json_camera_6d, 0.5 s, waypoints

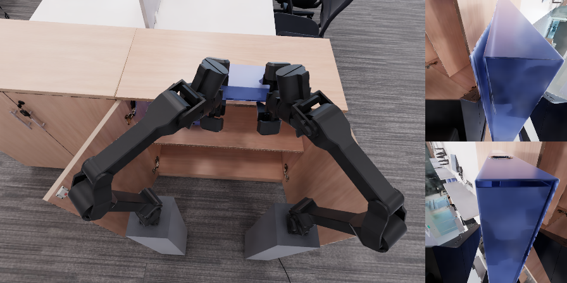R 136 -138 686, -28 -44 85, -5 89 44, 59. L 32 -144 686, 40 -38 83, 8 -89 -44, 32. Camera 1152, 2 -48 -88
{"right": {"position": [0.136, -0.138, 0.686], "rotation": [0.959, -0.083, 0.272, -0.048, 0.895, 0.444], "gripper": 0.059}, "left": {"position": [0.032, -0.144, 0.686], "rotation": [-0.913, -0.245, 0.326, 0.080, -0.892, -0.445], "gripper": 0.032}}

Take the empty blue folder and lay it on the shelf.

{"right": {"position": [0.135, -0.138, 0.687], "rotation": [0.960, -0.086, 0.268, -0.045, 0.893, 0.448], "gripper": 0.000}, "left": {"position": [0.033, -0.143, 0.686], "rotation": [-0.913, -0.246, 0.326, 0.079, -0.890, -0.449], "gripper": 0.000}}
